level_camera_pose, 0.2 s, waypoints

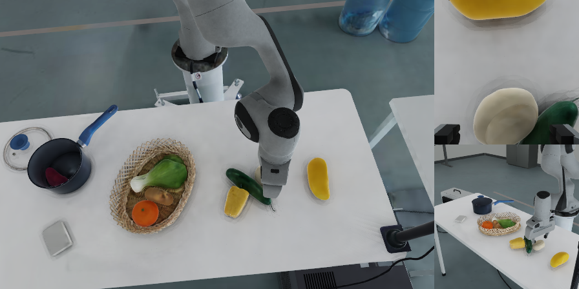R 117 818 321, 1 100 1, -12 1 -99, 77. Camera 895, -5 89 45, 100 5 0
R529704330501600501488501401077

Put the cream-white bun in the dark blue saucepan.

R529705330501600501488501401078
